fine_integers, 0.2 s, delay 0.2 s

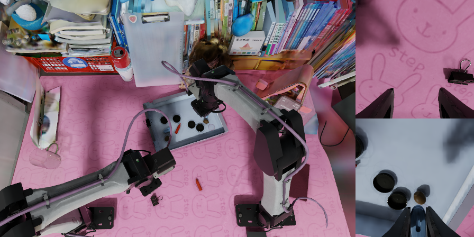R 372 -116 79, 3 3 -100, 57 -82 0, 15. L 121 94 70, 0 0 -100, -83 -56 0, 42. Camera 48 -6 822, 37 -1 -93, -2 -100 0
37236,-11560,7905,-29833,-9304,-608,1452,12131,9357,7022,-27756,14674,12,4178

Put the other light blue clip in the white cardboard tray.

39141,-12797,4369,-29875,-9707,69,0,8239,8075,6497,-26525,16794,51,4103
